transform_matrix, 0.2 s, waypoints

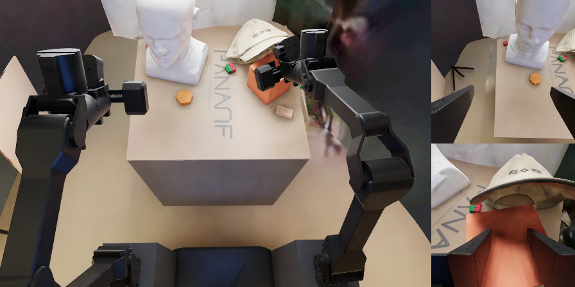R 544 -150 114, 71 33 -62, 41 -91 0, 40. L 355 247 273, 77 0 -64, -1 -100 0, 86. Camera -8 24 785, 41 0 -91, -1 -100 -1
right matrix: 0.564 0.414 0.715 0.544 0.257 -0.910 0.325 -0.150 0.785 0.000 -0.620 0.114; gripper: 0.040
left matrix: 0.640 -0.007 0.768 0.355 -0.005 -1.000 -0.004 0.247 0.768 -0.001 -0.640 0.273; gripper: 0.086

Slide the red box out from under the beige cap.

right matrix: 0.563 0.414 0.715 0.544 0.251 -0.910 0.330 -0.150 0.787 -0.006 -0.616 0.108
left matrix: 0.639 -0.007 0.769 0.355 -0.005 -1.000 -0.005 0.247 0.769 -0.001 -0.639 0.273
